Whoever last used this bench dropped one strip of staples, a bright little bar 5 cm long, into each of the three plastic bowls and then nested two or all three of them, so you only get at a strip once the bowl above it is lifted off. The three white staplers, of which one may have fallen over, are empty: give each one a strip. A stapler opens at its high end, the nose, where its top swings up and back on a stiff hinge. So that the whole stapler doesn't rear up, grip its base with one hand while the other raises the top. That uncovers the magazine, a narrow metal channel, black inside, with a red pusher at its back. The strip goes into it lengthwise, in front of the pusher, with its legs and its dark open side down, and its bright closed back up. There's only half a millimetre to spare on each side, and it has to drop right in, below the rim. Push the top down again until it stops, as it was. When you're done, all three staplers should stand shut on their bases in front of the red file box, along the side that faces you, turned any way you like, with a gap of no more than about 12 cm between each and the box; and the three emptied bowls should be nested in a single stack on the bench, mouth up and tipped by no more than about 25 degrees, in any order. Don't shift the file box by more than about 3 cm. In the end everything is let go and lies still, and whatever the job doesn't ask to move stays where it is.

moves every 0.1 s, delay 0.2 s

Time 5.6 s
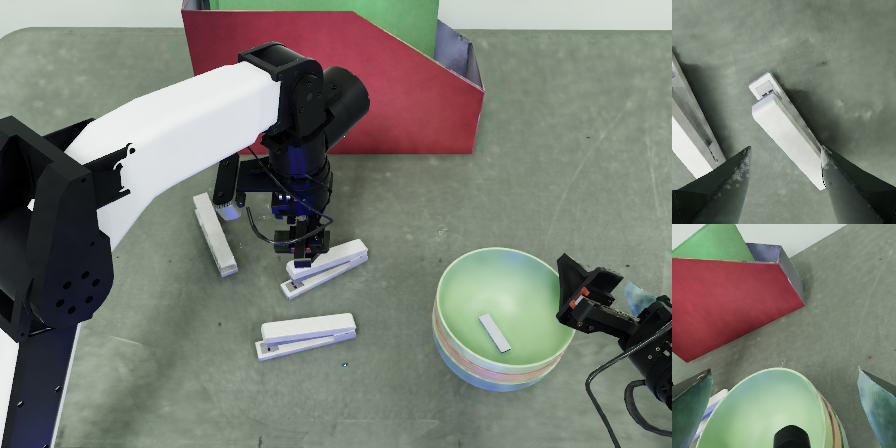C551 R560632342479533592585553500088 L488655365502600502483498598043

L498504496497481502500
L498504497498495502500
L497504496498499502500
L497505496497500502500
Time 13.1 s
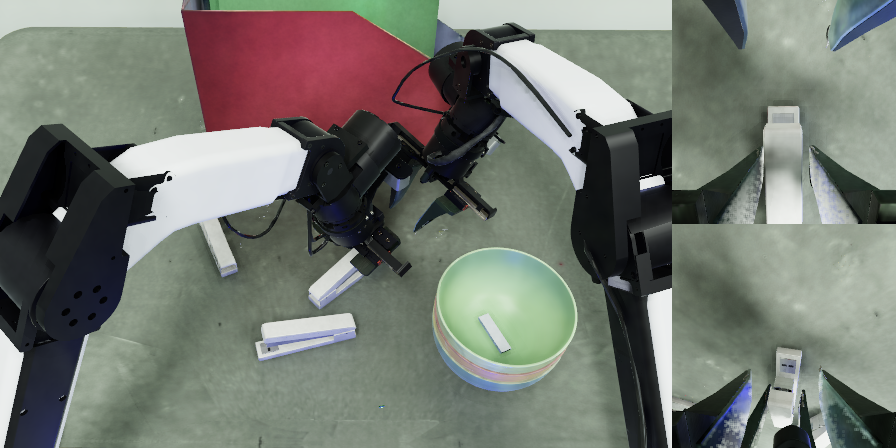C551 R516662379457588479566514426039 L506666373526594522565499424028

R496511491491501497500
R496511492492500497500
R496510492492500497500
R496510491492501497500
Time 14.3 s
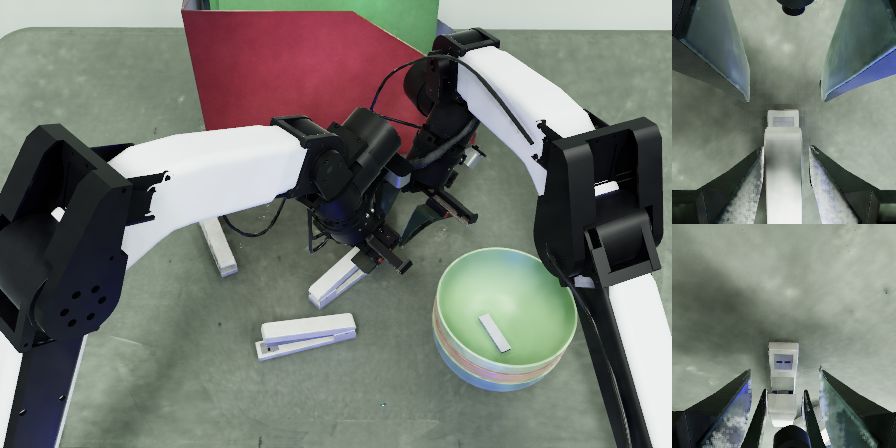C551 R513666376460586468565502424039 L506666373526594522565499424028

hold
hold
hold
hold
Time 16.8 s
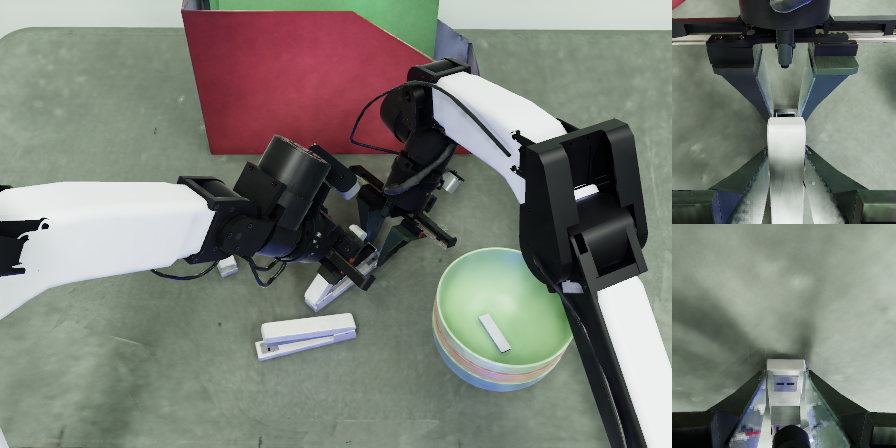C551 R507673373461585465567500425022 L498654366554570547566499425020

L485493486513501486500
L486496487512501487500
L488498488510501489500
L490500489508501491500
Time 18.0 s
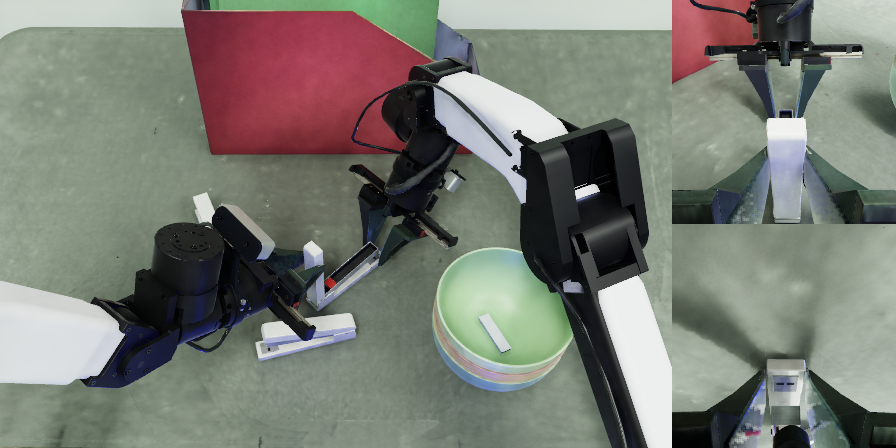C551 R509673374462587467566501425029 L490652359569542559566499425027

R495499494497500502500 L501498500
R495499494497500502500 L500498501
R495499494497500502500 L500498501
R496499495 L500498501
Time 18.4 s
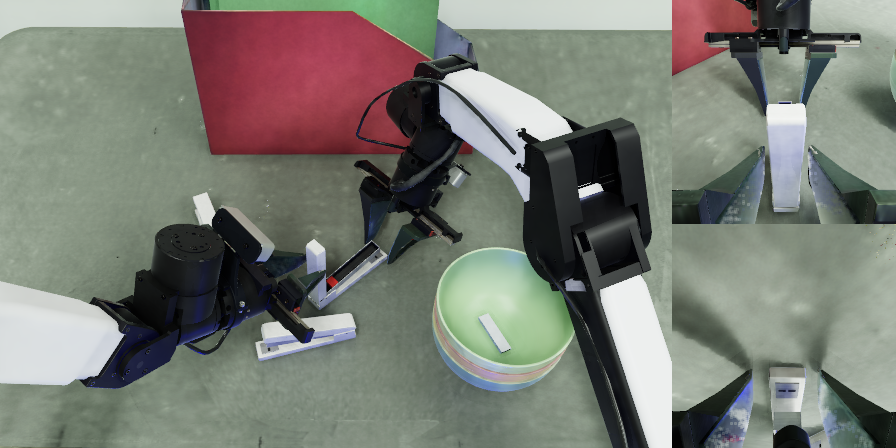C551 R509673375462587468566501425037 L490652359569542559566499425027

R502486501501498501488
R509473507504496501488
R510473508505496501492
R510472503509492502500
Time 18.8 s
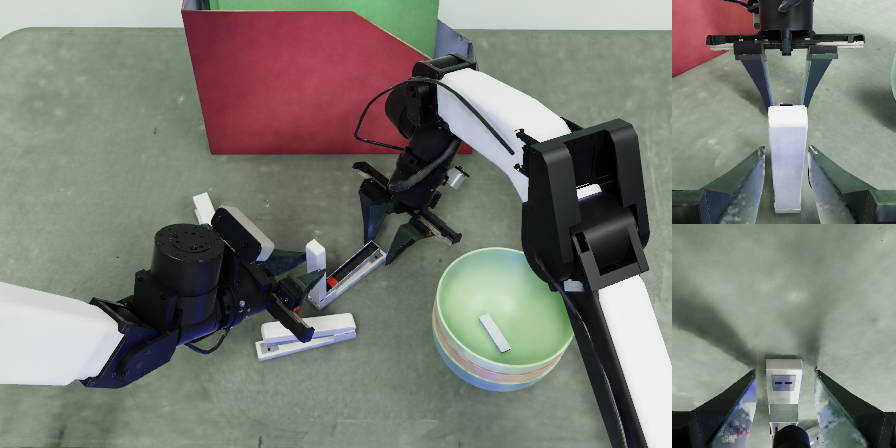C551 R509668375462586467568502427026 L490652359569542560566499425027

R510470499514488502500
R508464498518485503500
R506464498519484503500
R507467495518484502500
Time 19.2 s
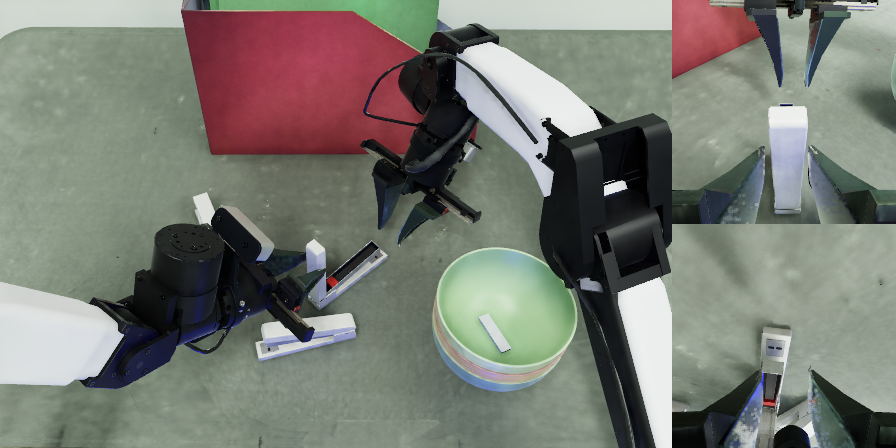C551 R514658374464590475577514438026 L490652359569542560566499425027

R509468493518484501500
R511471490519483500500
R513474487519483500500
R515480485517484499500
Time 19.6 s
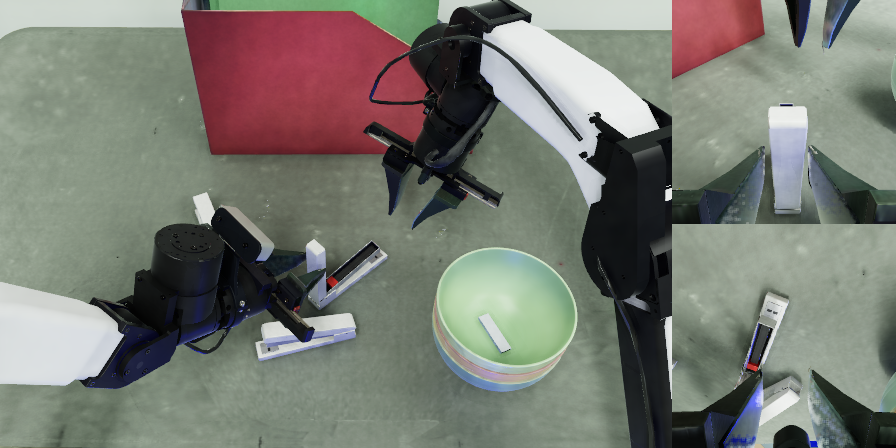C551 R517649370467593485587523456026 L490652359569542560566499425027

R516484483515484498500
R517488482513484496500
R517491481513484496500
R518493481511484495500
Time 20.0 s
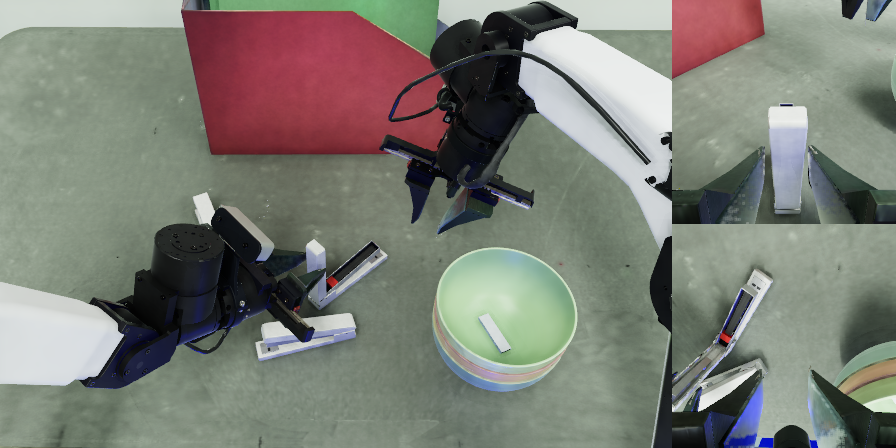C551 R524644362472596494594526478026 L490652359569542560566499425027

R518494481510484494500
R518496480508483493500
R518497479507483493500
R519498479506483493500
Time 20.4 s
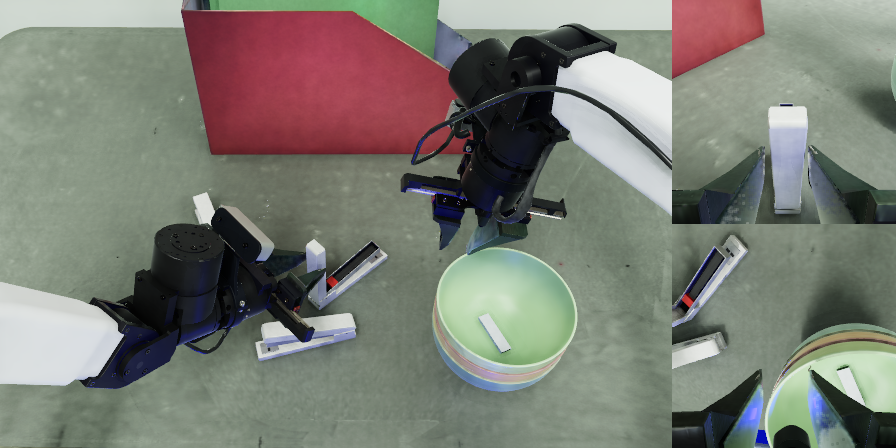C551 R531643353481598498598519499026 L490652359569542560566499425027

R519499478505483493500
R512498488504489496500
R510499489503490496500
R510500489503490496500
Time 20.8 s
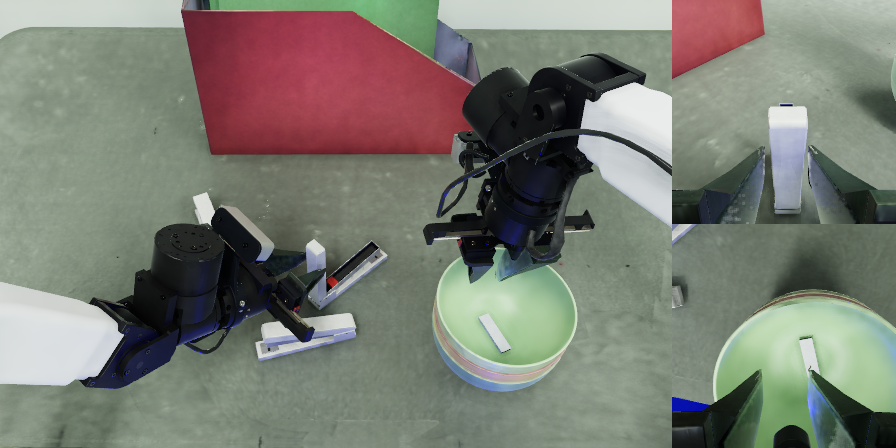C551 R538644344491600498598509519026 L490652359569542560566499425027

R510500488503490496500
R506498494503493498500
R505499495503494499500
R505500495503494499500
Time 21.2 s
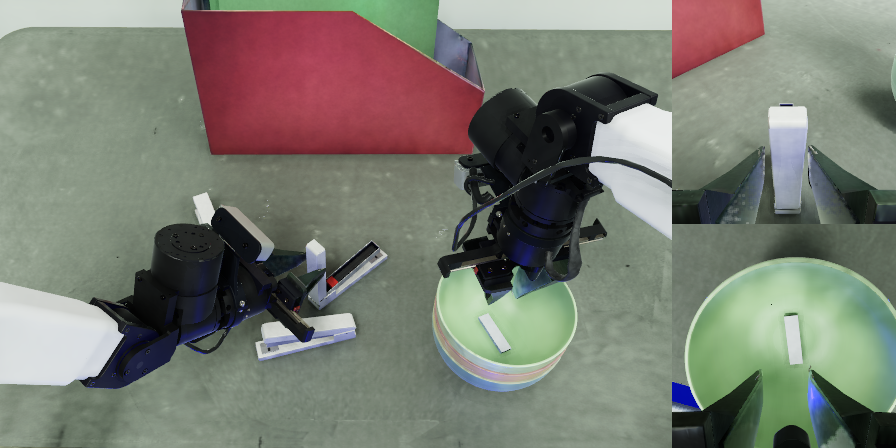C551 R542645339496600498595504530026 L490652359569542560566499425027

R504500496503495499500
R503499498503495499500
R503499498503495499500
R503499498503495499500
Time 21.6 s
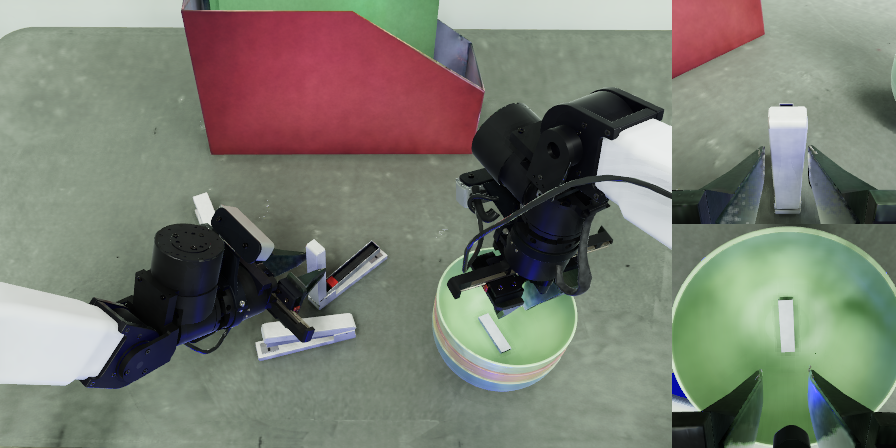C551 R544646337499600498594502535026 L490652359569542560566499425027

R503499498502496499500
R501498500502497500500
R500498501502499501500
R499497501503499502500
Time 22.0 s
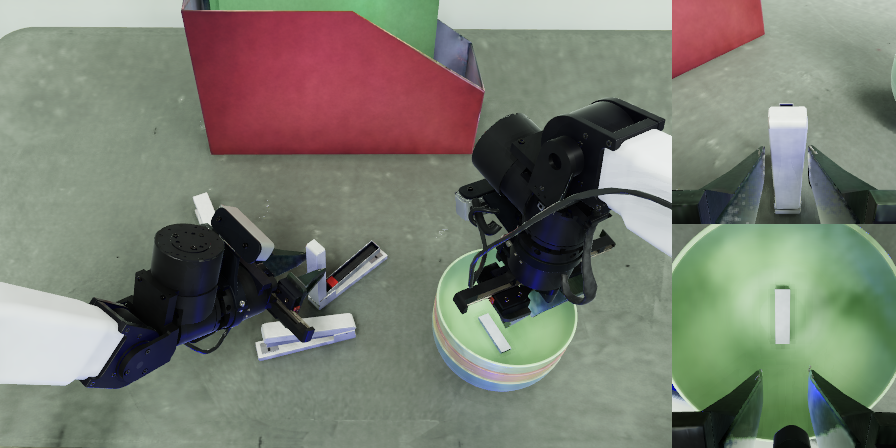C551 R545647335502600497592499540026 L490652359569542560566499425027

R499496502503500502500
R498496503503500502500
R498497503
R499497503
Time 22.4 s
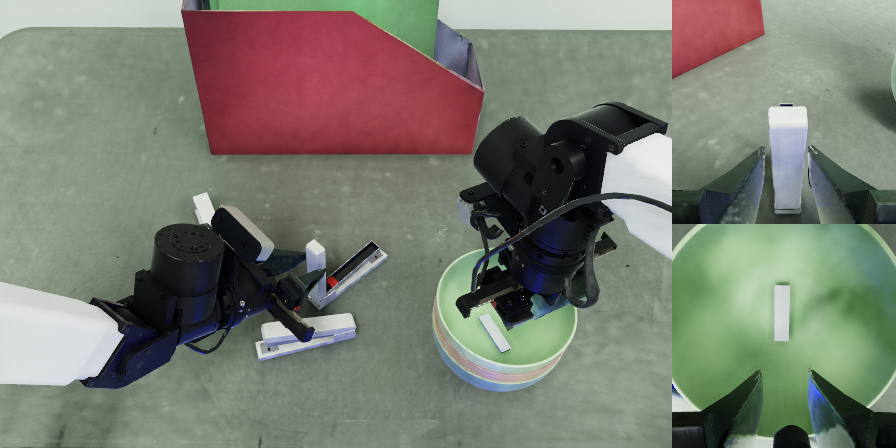C551 R545647335502600499592499540026 L490652359569542560566499425027

R499498502
hold
hold
hold
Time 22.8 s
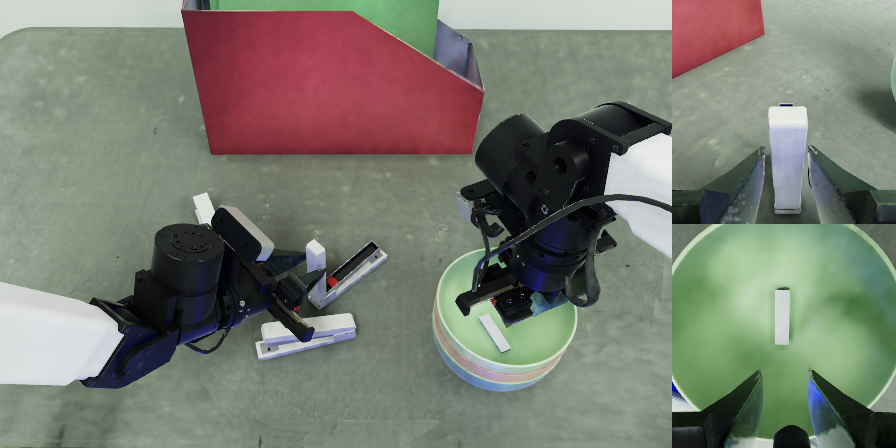C551 R545647336501600500592499540026 L490652359569542560566499425027

hold
R499509501499500500500
R498519503
R497526503498500500500
R497525503
R497516502
R498514501
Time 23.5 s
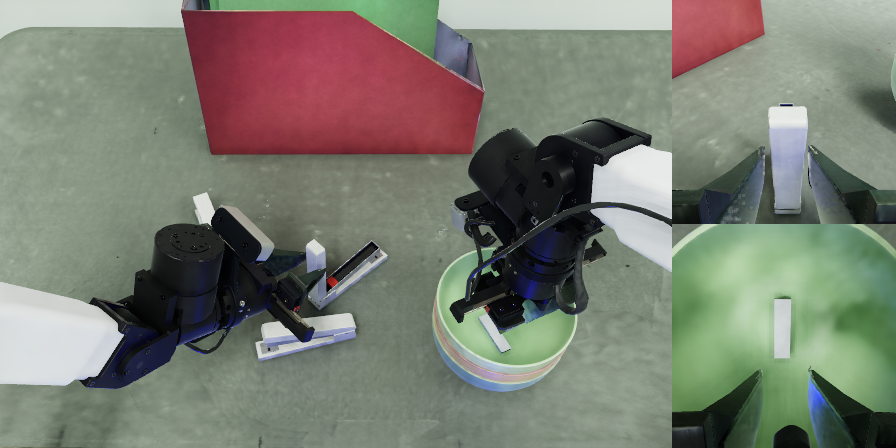C551 R544655337501600499592500540026 L490652359569542560566499425027

R499514500
R500514499
R500511499
R500509499
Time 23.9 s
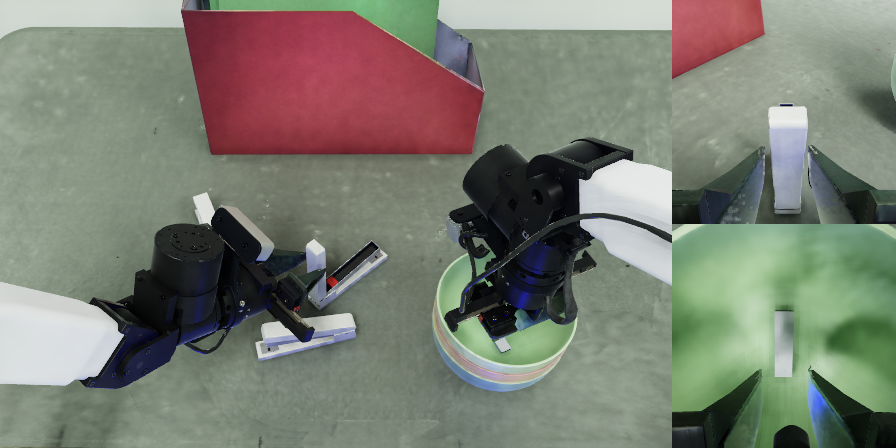C551 R544659337501600499592500540026 L490652359569542560566499425027

R500508499
R500509499
R500510498
R500509498
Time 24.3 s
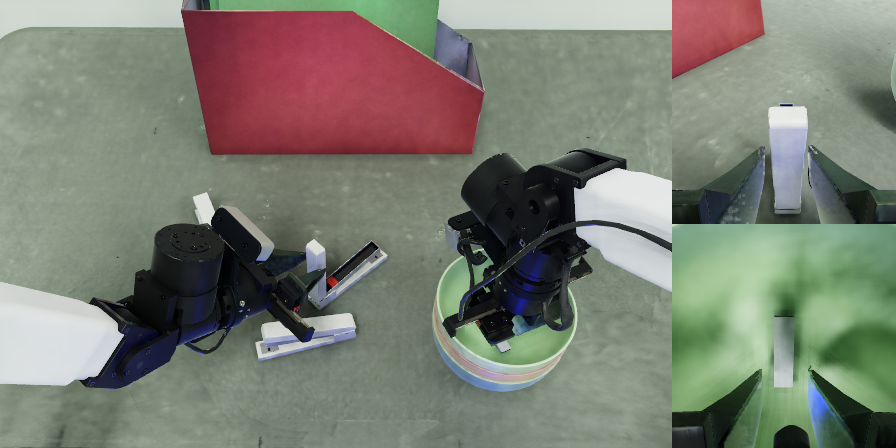C551 R544661338501600499592500540026 L490652359569542560566499425027

R500505499
R499503499
R500502498498500500475
R500502498498500500475
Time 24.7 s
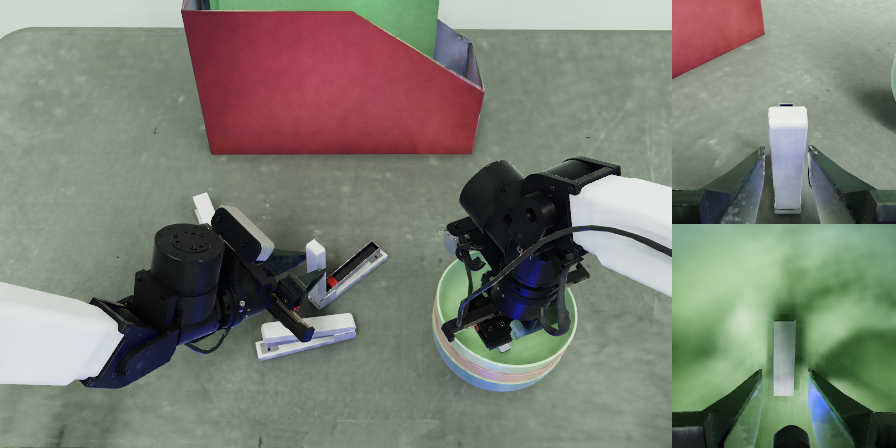C551 R544663338501600499592500540019 L490652359569542560566499425027

R500501498499500500488
R500501498499500500489
R500501498499500500489
R500501498499500500489
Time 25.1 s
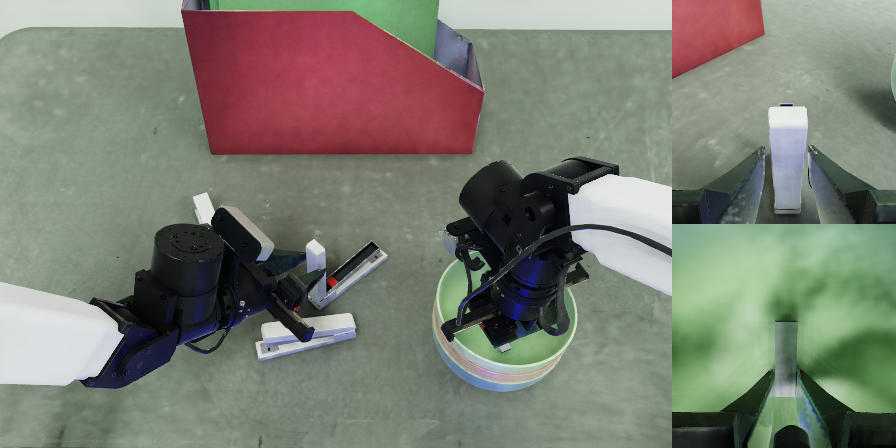C551 R544663337500600498592500540012 L490652359569542560566499425027

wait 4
R500480499
R500459499
R500447501501504500490
R500448499501508500490
R493463503500514501490
R486474509500518502490
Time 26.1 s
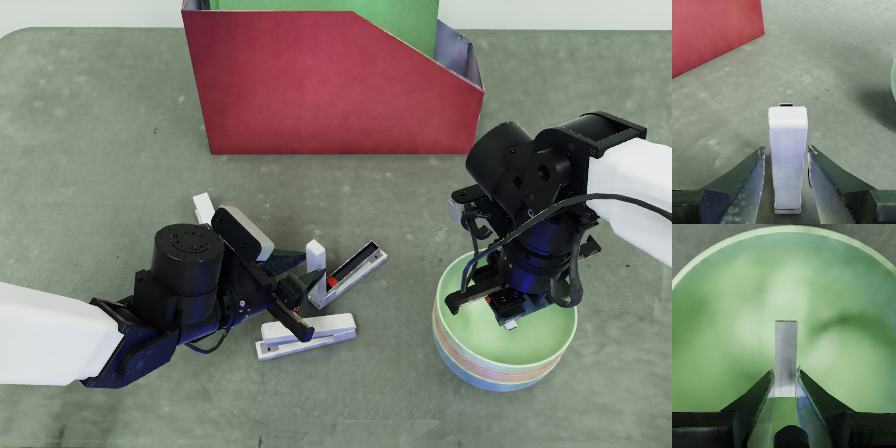C551 R543645338499600499594502535012 L490652359569542560566499425027

R479487515500519502490
R477491516501519502490
R477495517501519502490
R477496518502519502490
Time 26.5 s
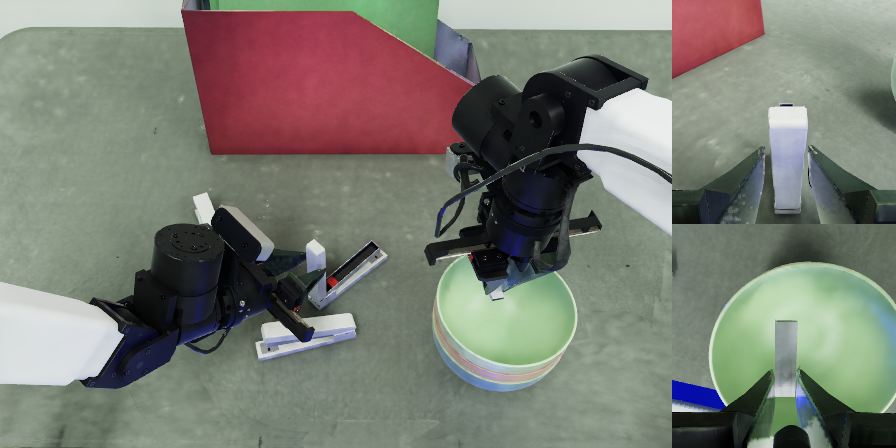C551 R536641342496600498598504517012 L490652359569542560566499425027

R476497519502519502490
R475497520502519503490
R475497521502519503490
R476497520502519503490
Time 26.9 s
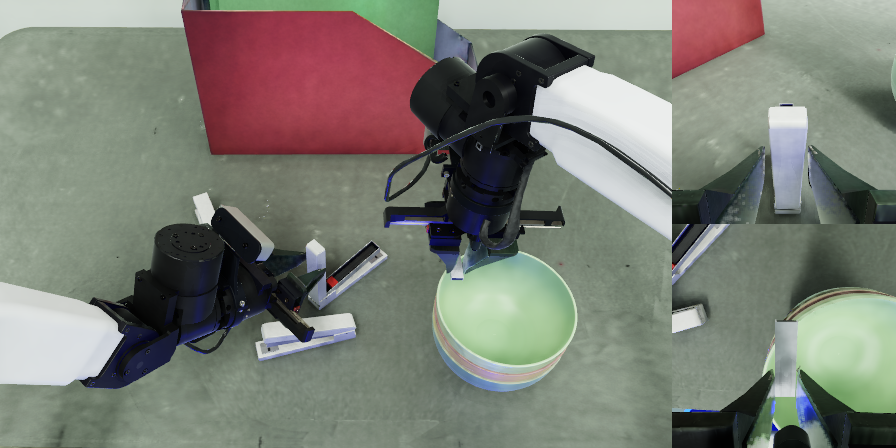C551 R525640349493600500599507493012 L490652359569542560566499425027

R476498520501519503490
R476499520501519503490
R476502520501519503490
R476503519501519503490
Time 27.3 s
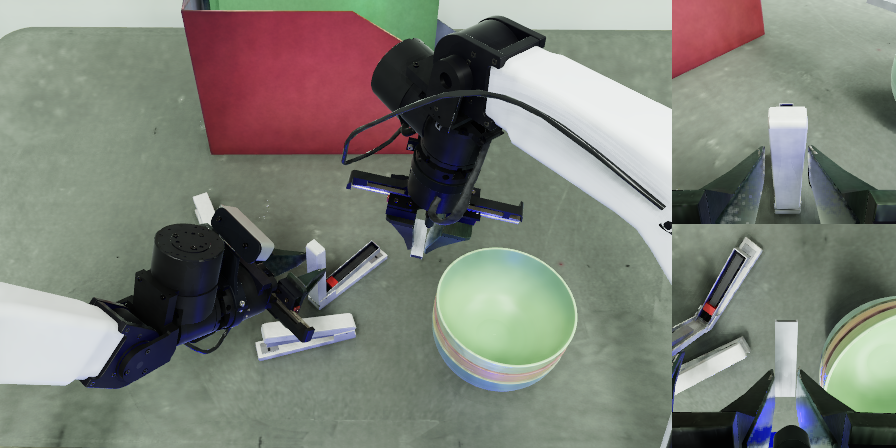C551 R515640355489599502595511471012 L490652359569542560566499425027

R476506520501519503490
R477509519501519503490
R481515517500519503490
R483518516500519504490
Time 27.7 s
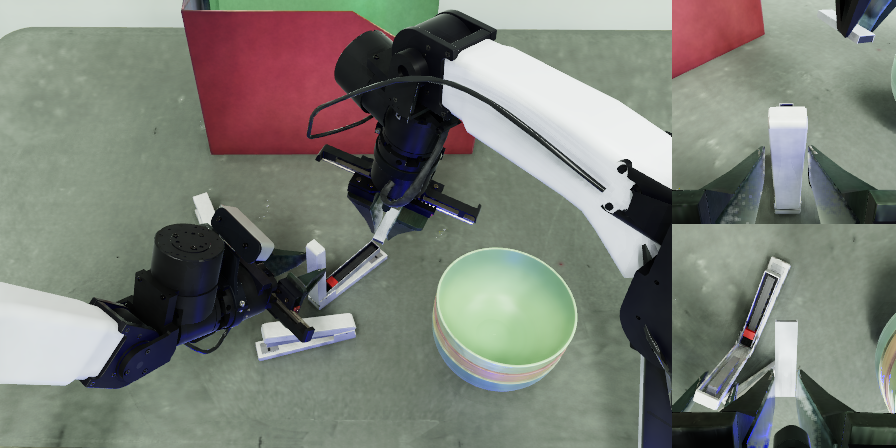C551 R507643361486599504588514454012 L490652359569542560566499425027

R486522514501519504490
R488525512501519503490
R493517509501513502490
R496515508501511502490
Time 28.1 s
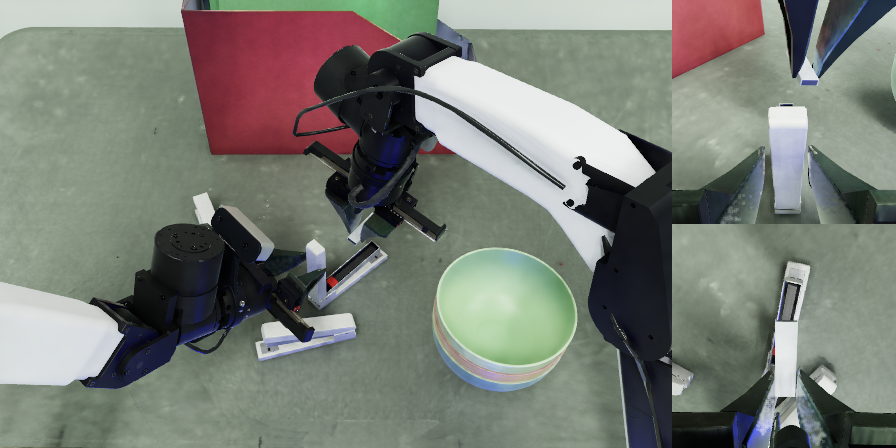C551 R501651364483598506575517436012 L490652359569542560566499425027

R498515506501510502490
R498517506500510501490
R499510506501507501490
R500509505501504500490
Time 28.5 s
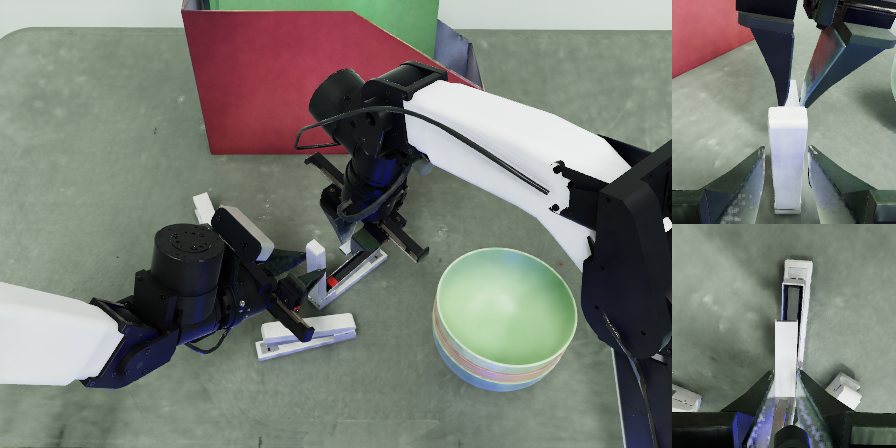C551 R500657365481598507566518427012 L490652359569542560566499425027

R501509504
R502509504
R502510504
R502509504
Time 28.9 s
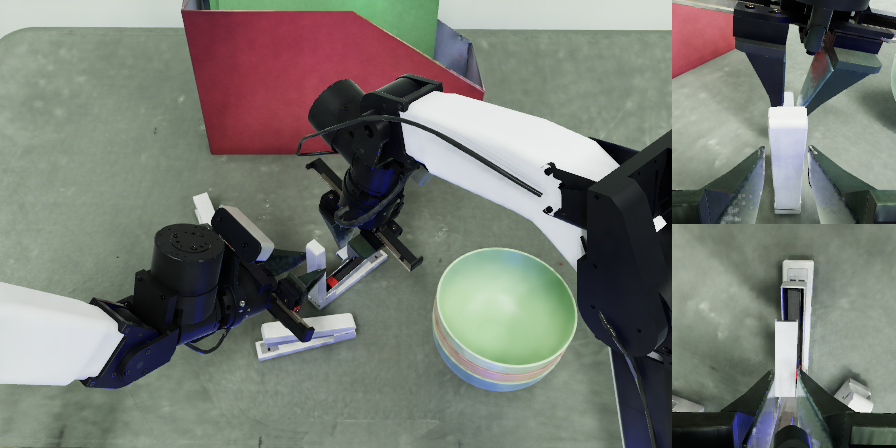C551 R499661366481598507565518426012 L490652359569542560566499425027

R501509504
R502507503
R502505503
R502502503
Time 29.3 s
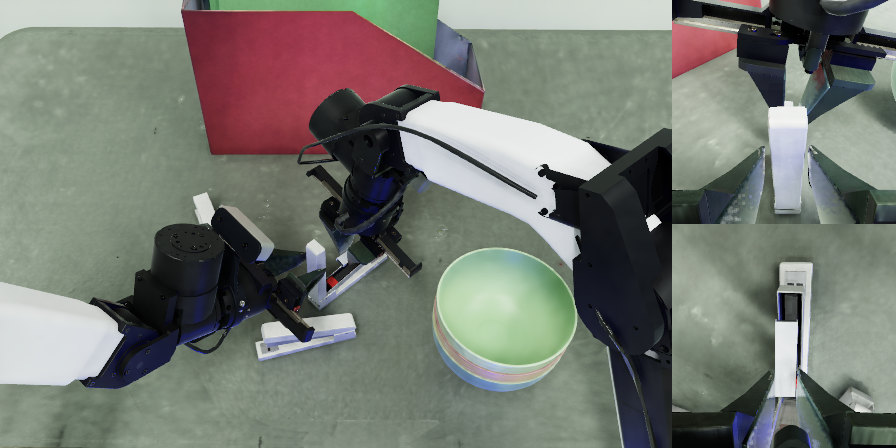C551 R499663366481598507564518426012 L490652359569542560566499425027

R501501504
R502501503
R502501503
R502500503
R502501503
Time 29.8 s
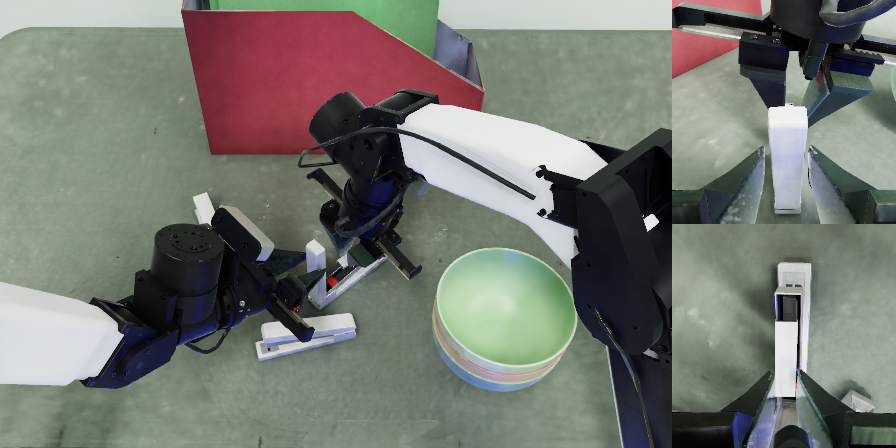C551 R499664366480598508564519426012 L490652359569542560566499425027

R501501502
hold
hold
hold
